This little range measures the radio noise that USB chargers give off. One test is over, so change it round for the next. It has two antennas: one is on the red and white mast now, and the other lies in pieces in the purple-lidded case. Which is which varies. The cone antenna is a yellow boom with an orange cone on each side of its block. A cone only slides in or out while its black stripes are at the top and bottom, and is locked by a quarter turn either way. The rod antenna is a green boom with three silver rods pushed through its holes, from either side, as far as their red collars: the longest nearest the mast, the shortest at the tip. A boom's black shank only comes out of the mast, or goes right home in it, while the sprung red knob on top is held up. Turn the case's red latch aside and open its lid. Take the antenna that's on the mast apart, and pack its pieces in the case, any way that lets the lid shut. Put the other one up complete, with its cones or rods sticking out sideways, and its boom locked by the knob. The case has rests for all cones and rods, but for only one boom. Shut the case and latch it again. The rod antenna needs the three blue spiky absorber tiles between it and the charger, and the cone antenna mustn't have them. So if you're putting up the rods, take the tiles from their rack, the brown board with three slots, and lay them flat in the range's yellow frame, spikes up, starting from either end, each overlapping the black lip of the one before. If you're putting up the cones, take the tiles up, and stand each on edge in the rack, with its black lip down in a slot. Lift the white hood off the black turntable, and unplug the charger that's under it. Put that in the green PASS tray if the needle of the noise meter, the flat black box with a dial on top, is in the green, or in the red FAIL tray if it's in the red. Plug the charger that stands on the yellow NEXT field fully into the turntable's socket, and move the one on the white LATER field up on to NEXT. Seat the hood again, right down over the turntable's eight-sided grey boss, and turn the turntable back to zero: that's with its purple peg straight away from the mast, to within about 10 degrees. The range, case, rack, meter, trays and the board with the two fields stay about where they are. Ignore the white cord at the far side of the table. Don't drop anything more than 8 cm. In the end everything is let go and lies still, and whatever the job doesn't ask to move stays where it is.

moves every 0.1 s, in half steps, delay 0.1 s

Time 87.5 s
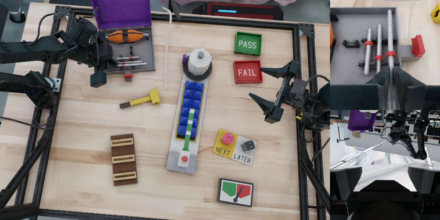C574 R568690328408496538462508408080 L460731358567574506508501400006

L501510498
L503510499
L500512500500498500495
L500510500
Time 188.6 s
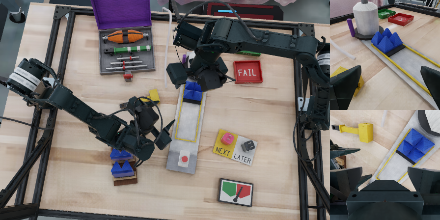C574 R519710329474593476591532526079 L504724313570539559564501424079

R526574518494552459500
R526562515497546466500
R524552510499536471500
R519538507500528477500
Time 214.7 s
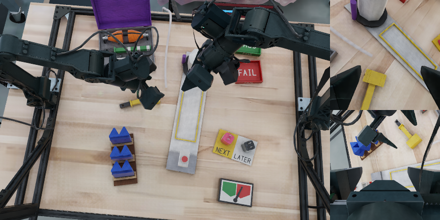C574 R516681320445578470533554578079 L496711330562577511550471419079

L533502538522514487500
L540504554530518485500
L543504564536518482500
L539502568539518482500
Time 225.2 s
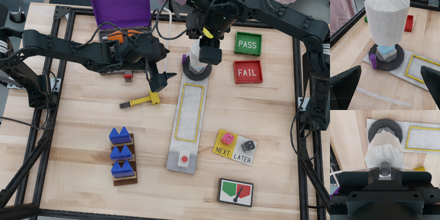C574 R533696359478598501489499401019 L509711351579556524528501404079

hold
hold
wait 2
R501498494
R509496477
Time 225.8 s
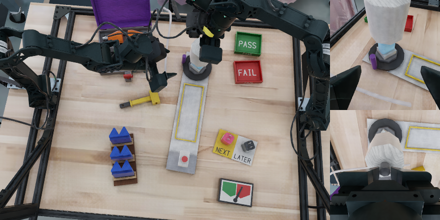C574 R533696359478598501489499401019 L509711351579556524528501404079

R520494456
R531494437498502499490
R543498425
R553502420500504500490
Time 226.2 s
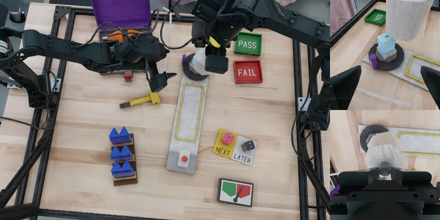C574 R536695352479598501489498401019 L509711351579556524528501404079

R560508420
R563514423500504500490
R562520432
R557522444
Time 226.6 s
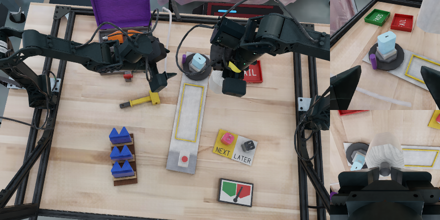C574 R549696334479598501486498401019 L509711351579556524528501404079

R545520460498502499490
R528512477
R510504492
hold
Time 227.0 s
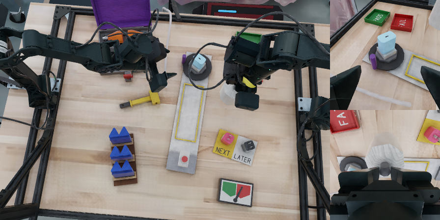C574 R557699327479598501485498401019 L509711351579556524528501404079

hold
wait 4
R505508496
R517526487
R531546476
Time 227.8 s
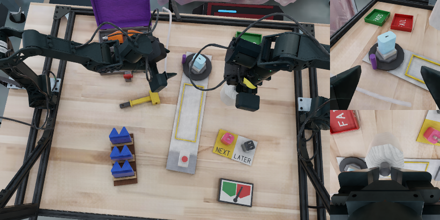C574 R558699326479598501485498401019 L509711351579556524528501404079

R542562469
R546566470500502500490
R543560475
R530540485
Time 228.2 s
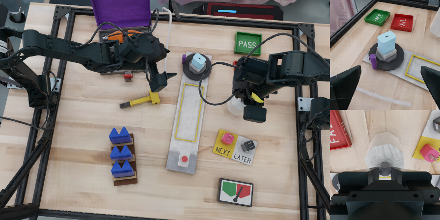C574 R565710321479598501485498401019 L509711351579556524528501404079

R512516496
hold
hold
hold
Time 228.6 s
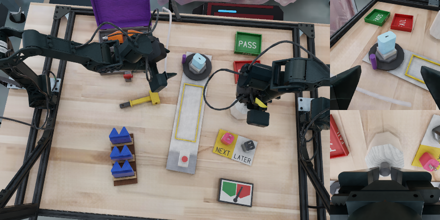C574 R569715319479598501485498401019 L509711351579556524528501404079

hold
R501504498502502501490
R501508498
R501510498501502503490
R502508501
R503510499501500503490
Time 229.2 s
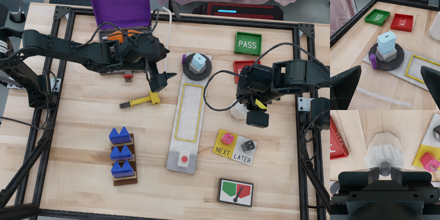C574 R569716319478597502483498401019 L509711351579556524528501404079

R502510497
R501510498501502503490
R501506498
hold
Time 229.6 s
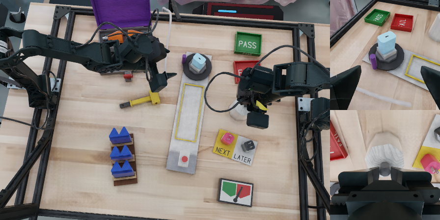C574 R570718318476597503483499401019 L509711351579556524528501404079

hold
hold
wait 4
R500500500500500500522
R500500500501500498522
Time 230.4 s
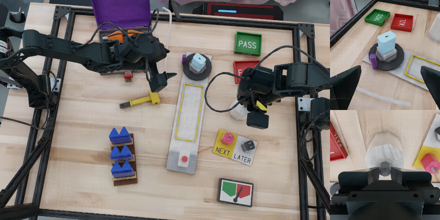C574 R570718318476597503483499402021 L509711351579556524528501404079

R500500500500500500517
hold
hold
hold
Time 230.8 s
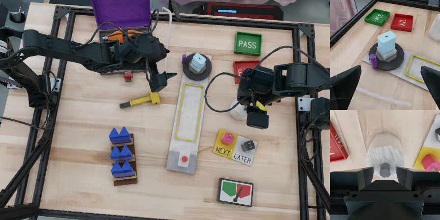C574 R570719318476597503482499402039 L509711351579556524528501404079

hold
R500466500502500501526
R500436500502500501526
R498452499500500500516
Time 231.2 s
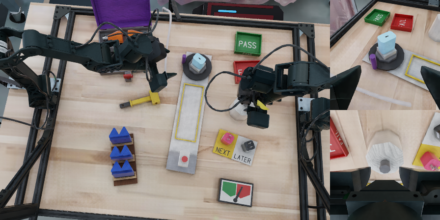C574 R569716318475597503482499402049 L509711351579556524528501404079

R500486500
hold
hold
hold
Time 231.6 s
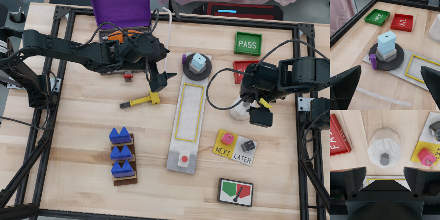C574 R570710318476597503483499402065 L509711351579556524528501404079

R494498510501504505500
R479492532509516520500
R462482559517530534500
R455472578523542544500
R461462584522544548500
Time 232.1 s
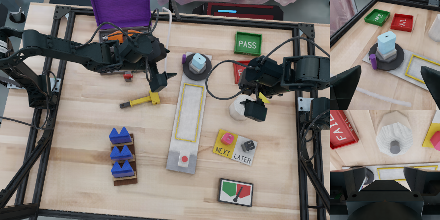C574 R565708326462591515469503405065 L509711351579556524528501404079

R474462573518540544500
R487472548510526530500
R495488520504512512500
R500498504
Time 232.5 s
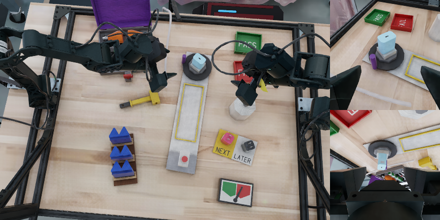C574 R560702339447577535447502415065 L509711351579556524528501404079

hold
hold
hold
R492500505
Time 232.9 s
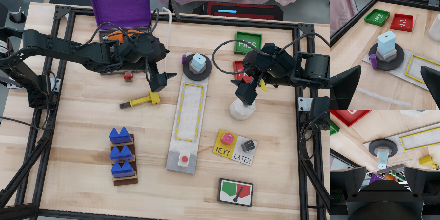C574 R560702339447577536446502416065 L509711351579556524528501404079

R473506514502502504500
R449516530503506507500
R432528543504508509500
R425536555504510512500
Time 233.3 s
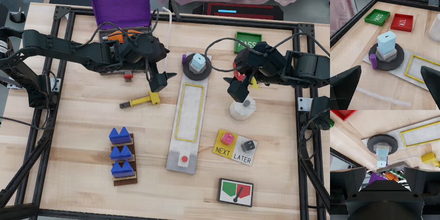C574 R553704343445575538445502417065 L509711351579556524528501404079

R424544560504512512500
R432548559504512512500
R443546552505510510500
R458540542505506508500
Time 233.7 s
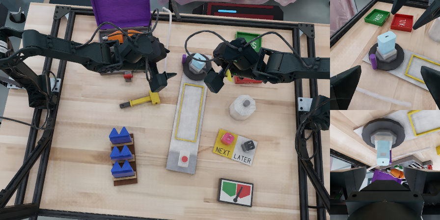C574 R539713354443569544438500421065 L509711351579556524528501404079

R475524527503504507500
R489510510
hold
hold
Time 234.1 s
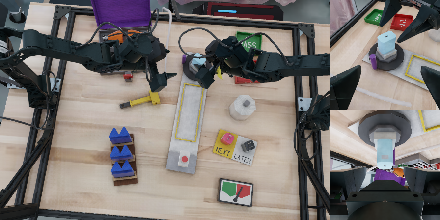C574 R535718359441566547436499423065 L509711351579556524528501404079

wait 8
R500498500500500500492
R500500500498500499492
R500500500500500500487
R500500500500500500492
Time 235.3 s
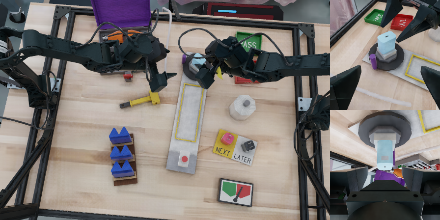C574 R535718359442566547436499423056 L509711351579556524528501404079

R502500501500500500495
hold
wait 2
R499508502
R495512504
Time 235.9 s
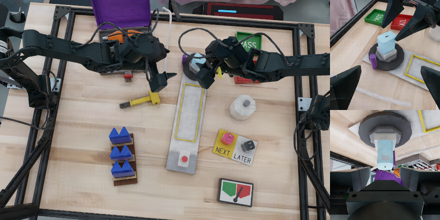C574 R535718359442566547436499423050 L509711351579556524528501404079

R495512504
R498512503
R496510502
R496510502
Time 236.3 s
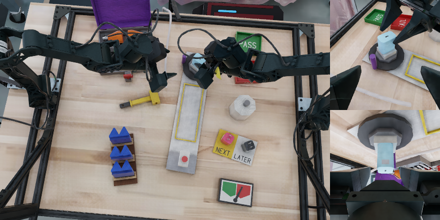C574 R534720359442566547436498423050 L509711351579556524528501404079

R496510502
R496510502
R496508502
R496508502
